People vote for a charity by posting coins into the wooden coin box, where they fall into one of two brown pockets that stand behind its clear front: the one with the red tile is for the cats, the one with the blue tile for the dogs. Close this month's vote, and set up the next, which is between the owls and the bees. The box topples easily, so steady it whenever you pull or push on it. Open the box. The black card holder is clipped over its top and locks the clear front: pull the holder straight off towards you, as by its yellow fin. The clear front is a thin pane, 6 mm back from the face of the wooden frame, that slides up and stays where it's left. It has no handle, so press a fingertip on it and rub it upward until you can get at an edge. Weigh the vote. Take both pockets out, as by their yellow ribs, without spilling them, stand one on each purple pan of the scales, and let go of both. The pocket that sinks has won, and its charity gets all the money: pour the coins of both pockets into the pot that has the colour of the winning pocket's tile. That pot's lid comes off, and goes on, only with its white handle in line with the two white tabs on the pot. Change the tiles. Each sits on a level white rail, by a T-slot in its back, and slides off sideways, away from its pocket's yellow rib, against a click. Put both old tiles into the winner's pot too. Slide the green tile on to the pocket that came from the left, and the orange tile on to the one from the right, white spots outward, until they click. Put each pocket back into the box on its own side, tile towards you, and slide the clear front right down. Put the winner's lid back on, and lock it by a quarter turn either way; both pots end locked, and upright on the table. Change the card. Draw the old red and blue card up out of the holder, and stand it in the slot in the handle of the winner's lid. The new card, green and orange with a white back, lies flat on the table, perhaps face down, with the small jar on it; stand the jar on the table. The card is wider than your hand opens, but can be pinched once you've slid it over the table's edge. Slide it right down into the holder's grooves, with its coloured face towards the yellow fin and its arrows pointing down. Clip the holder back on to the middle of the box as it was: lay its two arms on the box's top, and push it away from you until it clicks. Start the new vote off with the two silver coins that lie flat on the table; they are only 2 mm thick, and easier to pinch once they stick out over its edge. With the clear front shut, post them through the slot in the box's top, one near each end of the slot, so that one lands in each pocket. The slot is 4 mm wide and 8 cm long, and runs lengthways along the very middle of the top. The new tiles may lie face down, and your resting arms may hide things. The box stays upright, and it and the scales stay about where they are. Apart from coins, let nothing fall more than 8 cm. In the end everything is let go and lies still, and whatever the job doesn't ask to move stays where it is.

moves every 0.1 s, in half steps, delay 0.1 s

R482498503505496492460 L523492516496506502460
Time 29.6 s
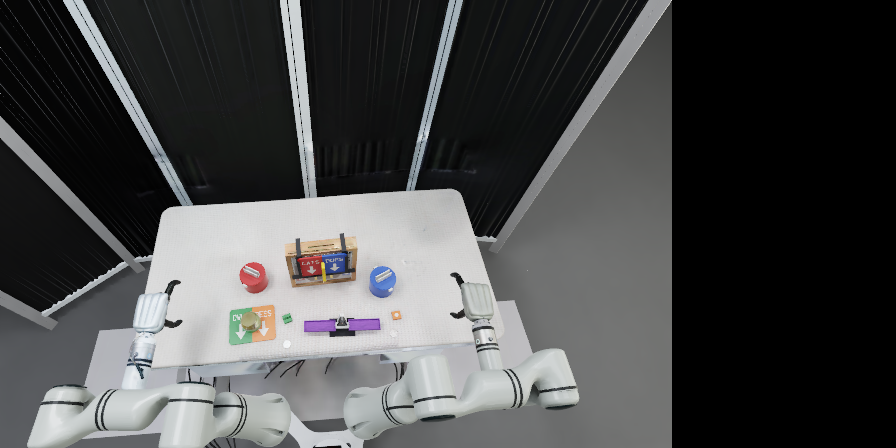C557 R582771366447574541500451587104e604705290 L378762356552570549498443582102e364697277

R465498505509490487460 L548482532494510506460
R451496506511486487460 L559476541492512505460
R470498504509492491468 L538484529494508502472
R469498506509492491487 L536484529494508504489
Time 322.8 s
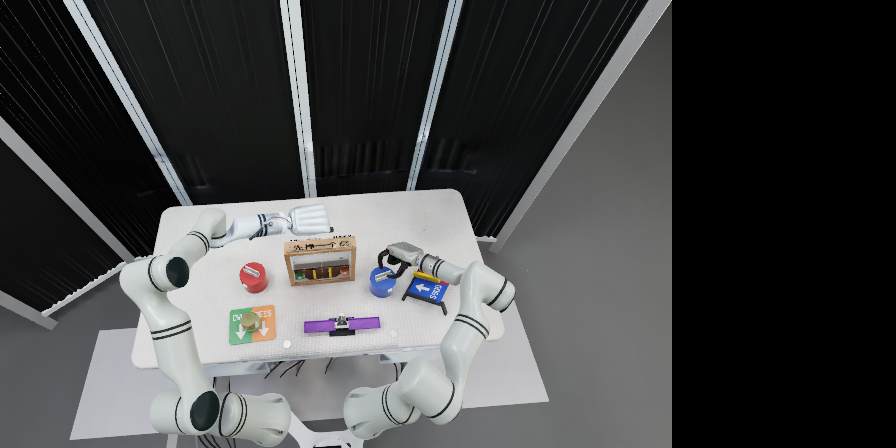C557 R532779389434560455444499583027e579691335 L481731397511599506599488507000e413660328

L498514500
L500514500
L500514500
L500512500
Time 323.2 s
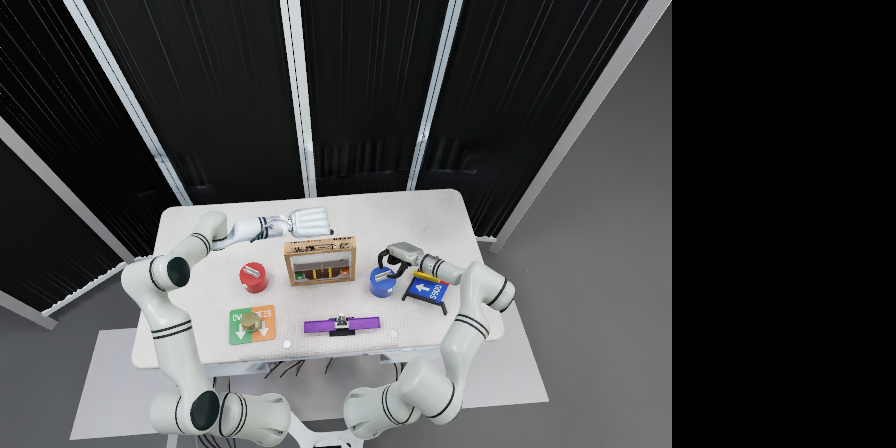C557 R532779389434560455444499583027e579691335 L481734396511599506599488507000e413661329

L498514500
L498512500
L498514500
L500516500
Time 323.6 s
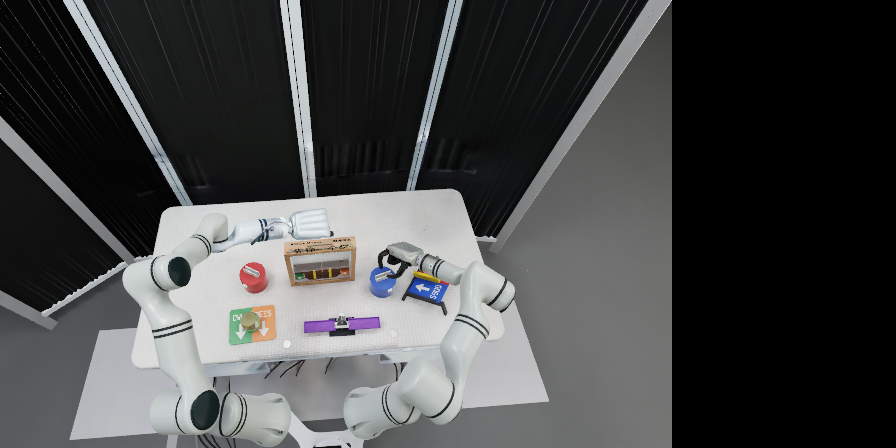C557 R532779389434560455444499583027e579691335 L481736396511599506599488507000e413663330

L500514500
L498514500
L498514500
L498512500
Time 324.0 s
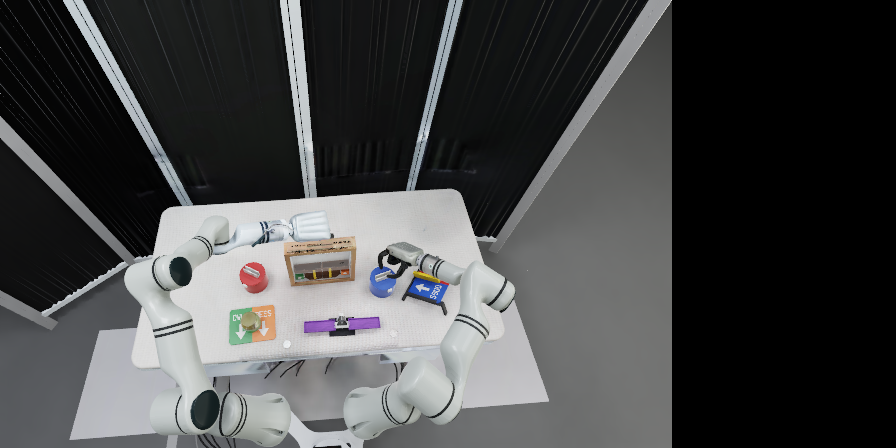C557 R532779389434560455444499583027e579691335 L481739396511599506599488507000e413664331

L500512500
L500514500
L498514500
L498514500
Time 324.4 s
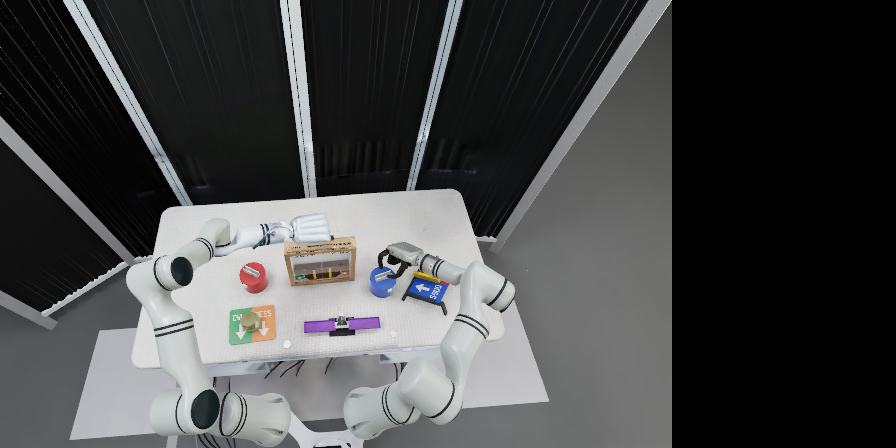C557 R532779389434560455444499583027e579691335 L481741396511599506599488507000e412666331

L500514500
L500512500
L498512500
L498514500
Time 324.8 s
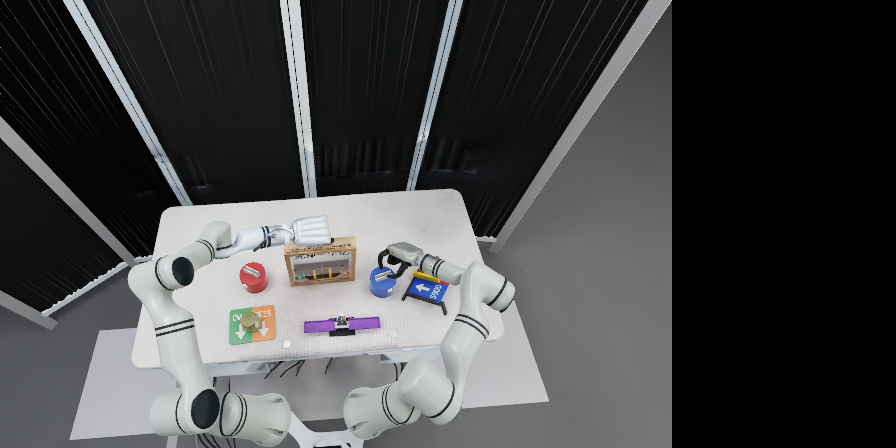C557 R532779389434560455444499583027e579691335 L481744396511599506599488507000e412667332

L498514500
L498514502
L500514502
L500512502
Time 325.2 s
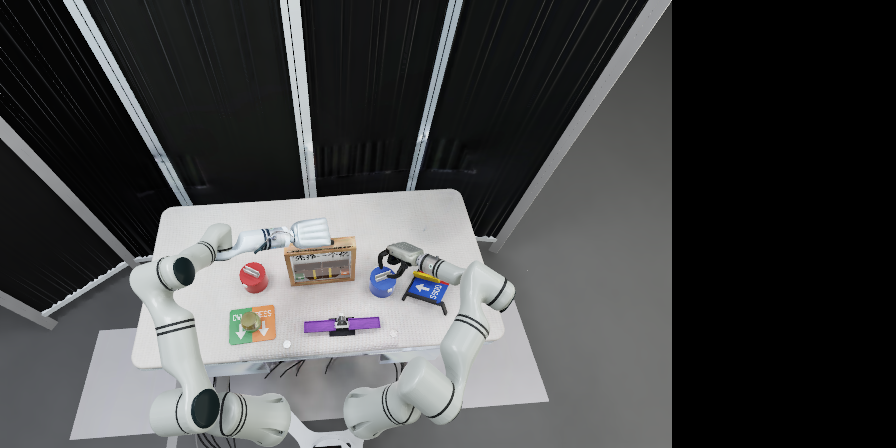C557 R532779389434560455444499583027e579691335 L481747396511599506599488507000e412669333

L498512502
L498512502
L498512502
L498512502
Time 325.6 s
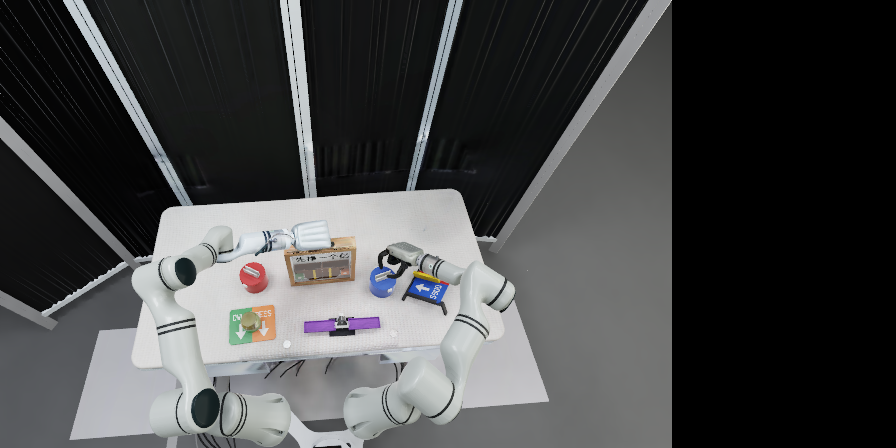C557 R532779389434560455444499583027e579691335 L481749396511599505599488507000e412671334

L498514502
L498512502
L498512502
L498514502
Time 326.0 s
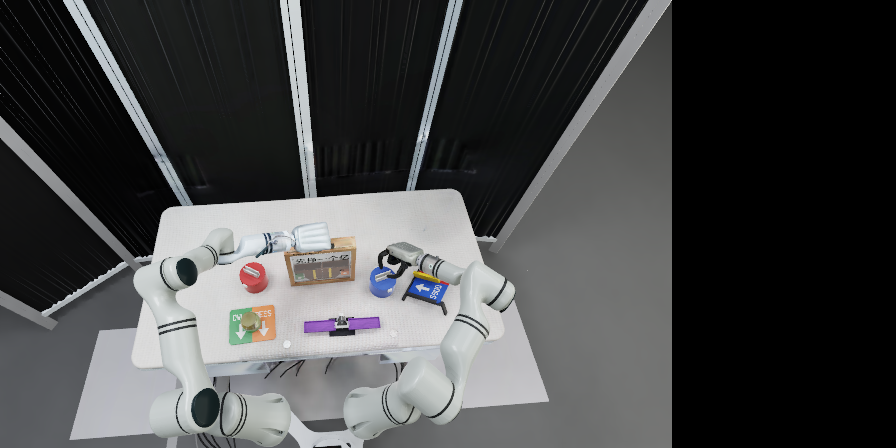C557 R532779389434560455444499583027e579691335 L481752396511599505599488507000e412673334

L498512502
L498512502
L498514502
L498512502
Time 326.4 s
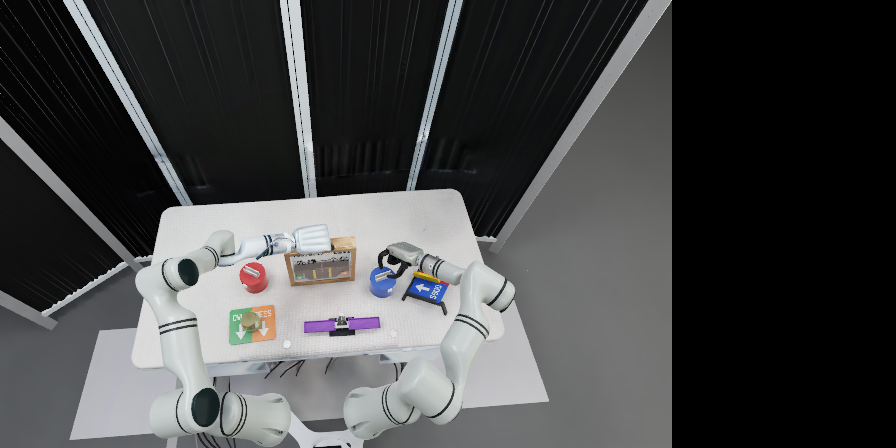C557 R532779389434560455444499583027e579691335 L481754396512599506599488507000e412674335

L498508500
L498508498
L498508498
L498508496
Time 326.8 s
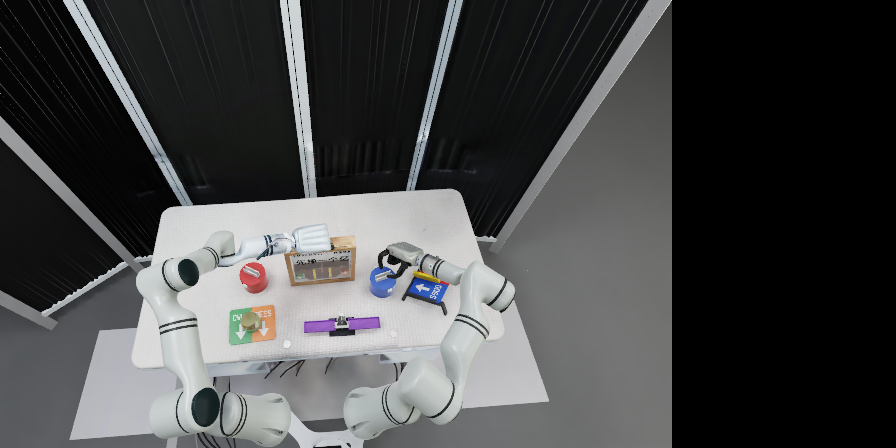C557 R532779389434560455444499583027e579691335 L481754396512599506599488507000e412675335

L500500500
L500500500500500500500
hold
hold
hold
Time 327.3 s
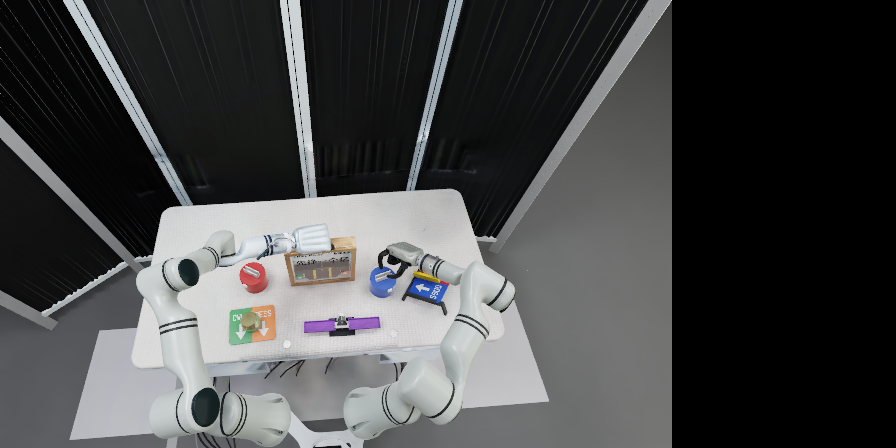C557 R532779389434560455444499583027e579691335 L481754396512599506599488507000e412674335

L496478498
L492454495
L469468488510502501500
L446500474514504503500
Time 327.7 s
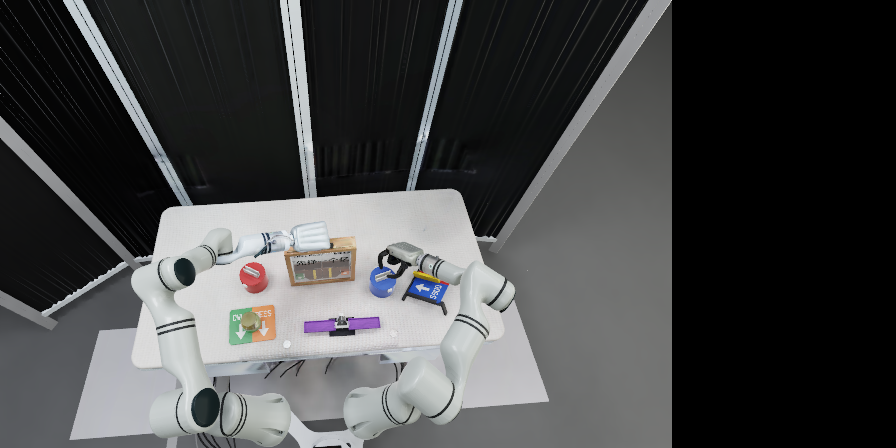C557 R532779389434560455444499583027e579691335 L479748395512599510599488505000e409671333

L438518469508502503500
L440512471512504501500
L438514467512504501500
L438518467510502503500
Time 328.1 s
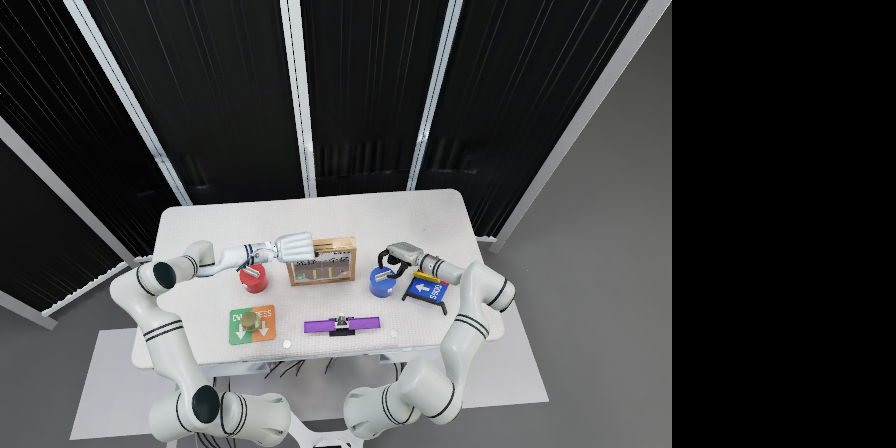C557 R532779389434560455444499583027e579691335 L467752388510598518599489501000e400671329

L440516469512502503500
L438516467512504503500
L438518467510504501500
L438518467512504501500
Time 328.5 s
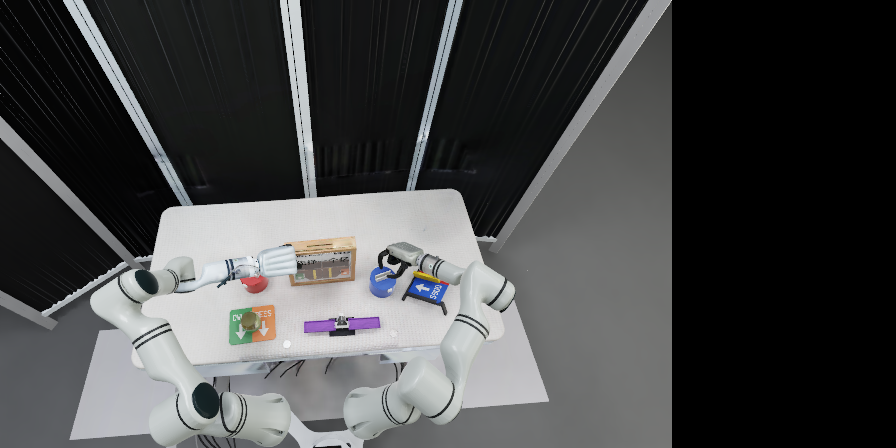C557 R532779389434560455444499583027e579691335 L455756382509596527600492497000e392673325

L436518467512504503500
L438516467512502503500
L438516469512502503500
L439518465512504503500
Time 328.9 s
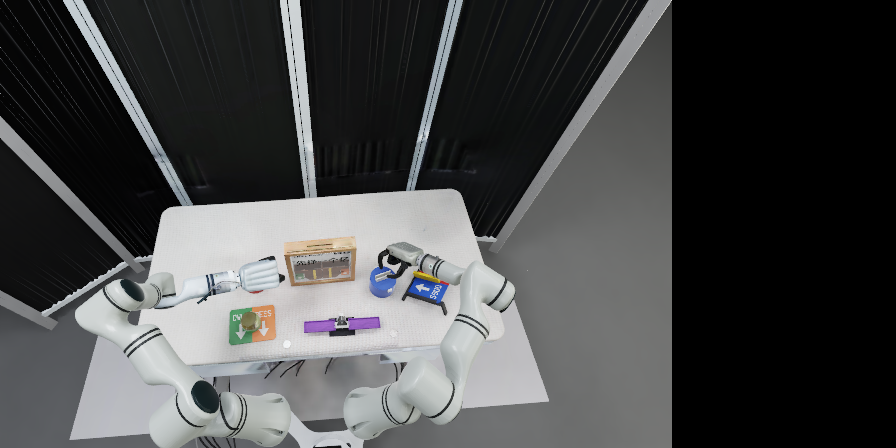C557 R532779389434560455444499583027e579691335 L443759375508593535600494494000e385676320

L438518469512504503500
L438518467510504501500
L440518467512504501500
L444518468512502503500
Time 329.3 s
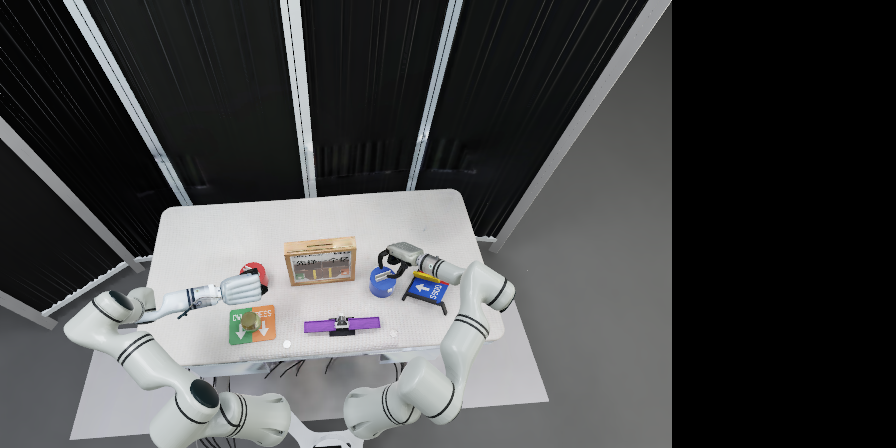C557 R532779389434560455444499583027e579691335 L430763369507589544599497490000e380680316

L466512479506502502500
L473508484504502500500
L473508486506502500500
L471510484506502500500
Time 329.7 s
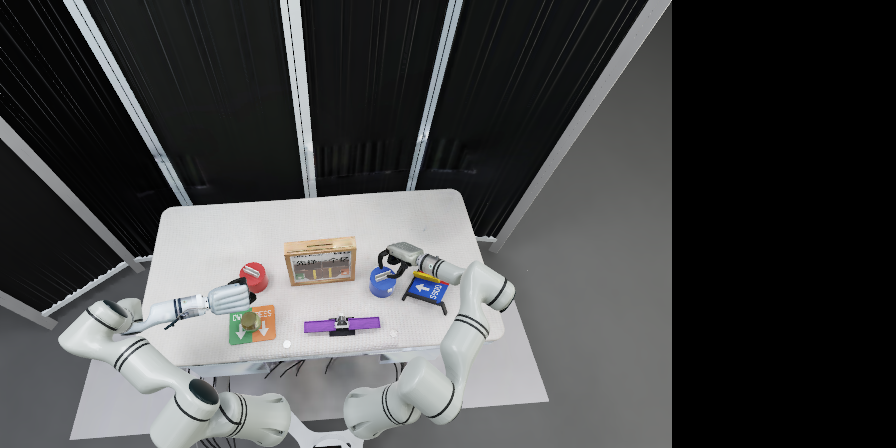C557 R532779389434560455444499583027e579691335 L423765365507587548599498489000e377684313

L477508486
L481506488502502500500
L485504491504502502500
L487504493
